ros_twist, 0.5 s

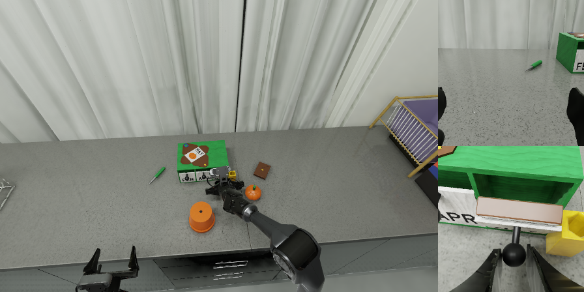R 454 -70 55, 76 13 -64, 17 -98 0, 19. L 188 291 103, 100 2 1, 2 -100 -6, 100. Camera -50 -27 854, 66 -4 -75, -7 -100 0

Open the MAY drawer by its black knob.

right_twist: {linear: {x: -0.015, y: -0.001, z: -0.019}, angular: {x: 0.00, y: 0.00, z: 0.00}}
right_gripper: {position: 0.013}
left_twist: {linear: {x: 0.000, y: 0.000, z: 0.000}, angular: {x: 0.00, y: 0.00, z: 0.00}}
left_gripper: {position: 0.100}
